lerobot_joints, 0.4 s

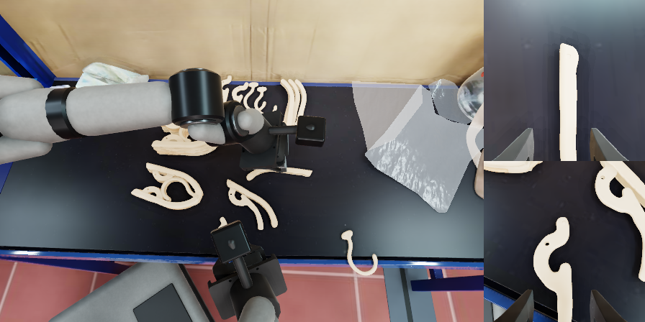R joints -26 51 -58 -112 19 21 -28, 378 -13 40, 14 70 -70, 98 -20 0, 32. L joints -21 20 -29 -95 7 63 -25, 543 76 39, 37 -32 -87, -67 -74 -1, 31. Camera 365 -80 550, 21 36 -91, 83 -56 -3
{"right_j1.pos": -25.9, "right_j2.pos": 50.7, "right_j3.pos": -58.3, "right_j4.pos": -111.7, "right_j5.pos": 18.6, "right_j6.pos": 20.6, "right_j7.pos": -28.4, "right_grip.pos": 35, "left_j1.pos": -21.1, "left_j2.pos": 20.1, "left_j3.pos": -29.4, "left_j4.pos": -94.7, "left_j5.pos": 6.5, "left_j6.pos": 63.0, "left_j7.pos": -25.4, "left_grip.pos": 35}

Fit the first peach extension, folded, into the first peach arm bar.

{"right_j1.pos": -25.3, "right_j2.pos": 49.4, "right_j3.pos": -58.2, "right_j4.pos": -109.8, "right_j5.pos": 17.3, "right_j6.pos": 20.2, "right_j7.pos": -28.5, "right_grip.pos": 36, "left_j1.pos": -20.8, "left_j2.pos": 19.2, "left_j3.pos": -29.8, "left_j4.pos": -92.9, "left_j5.pos": 5.8, "left_j6.pos": 60.8, "left_j7.pos": -25.8, "left_grip.pos": 36}
